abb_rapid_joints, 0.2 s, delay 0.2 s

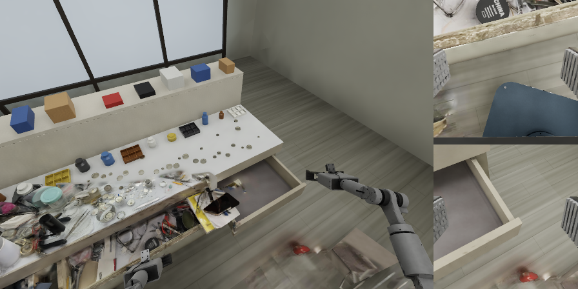R joints -99 95 111 -100 24 45 -12, 598 -438 128, 74 -1 -67, 1 -100 3, 81. L joints 96 113 -46 -77 39 68 -84, 282 239 -5, 43 13 -89, 29 -96 0, 81. Torso joints 257. Base. Camera 60 3 858, 69 0 -72, 0 -100 1
T_ROB_R: MoveAbsJ [-99.1,95.4,111.0,-100.0,24.4,44.7,-11.9], vmax, fine, tool0;
T_ROB_R: g_MoveTo 80.6;
T_ROB_L: MoveAbsJ [96.1,113.0,-45.7,-77.3,38.7,68.0,-84.3], vmax, fine, tool0;
T_ROB_L: g_MoveTo 80.6;
Set_torso [257.0];
Set_base [0.0,0.0,0.0];

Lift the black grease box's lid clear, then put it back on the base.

Set_base [19.1,-1.0,-2.1];
